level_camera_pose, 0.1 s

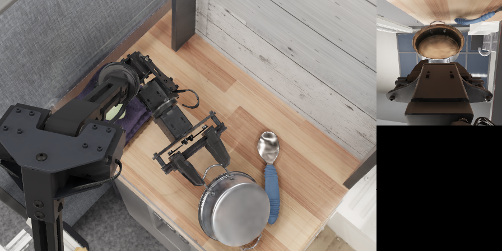R 27 668 209, 61 25 -76, 78 -1 62, 37. Camera 763, 0 93 37, 100 0 0
R507667302561525424578499562037

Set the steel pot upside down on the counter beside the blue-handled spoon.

R503675306559534427578500563000
